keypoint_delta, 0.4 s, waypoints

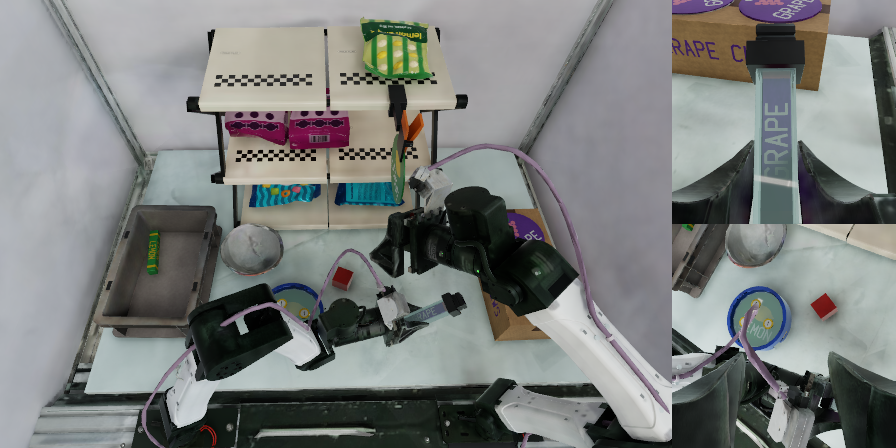R 98 602 363, -62 51 60, 78 32 54, 63. L 187 822 324, 97 -1 24, 24 0 -97, 28. Camera 925, 1 83 56, 100 -1 0

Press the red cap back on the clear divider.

R434524509517510523537505510 L501509494494506517509507463
